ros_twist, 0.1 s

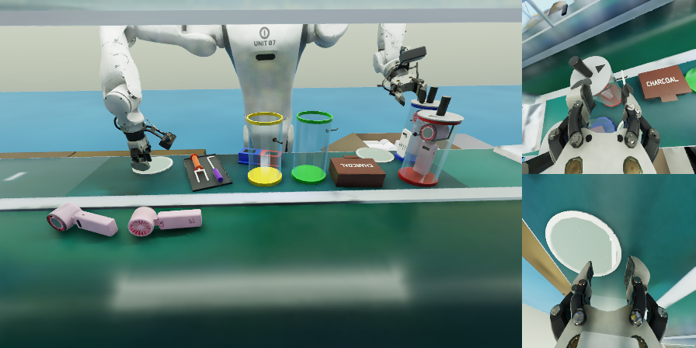R 276 -442 34, -12 0 -99, 99 3 -12, 57. L 246 491 261, 91 3 -41, -10 -95 -29, 49. Camera 1059 6 441, -87 -2 -50, -2 100 -1

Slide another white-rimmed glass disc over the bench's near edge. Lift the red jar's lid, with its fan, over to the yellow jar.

right_twist: {linear: {x: 0.000, y: 0.008, z: -0.007}, angular: {x: 0.03, y: -0.01, z: -0.02}}
right_gripper: {position: 0.058}
left_twist: {linear: {x: 0.052, y: 0.102, z: 0.035}, angular: {x: -0.61, y: 0.00, z: 0.58}}
left_gripper: {position: 0.054}
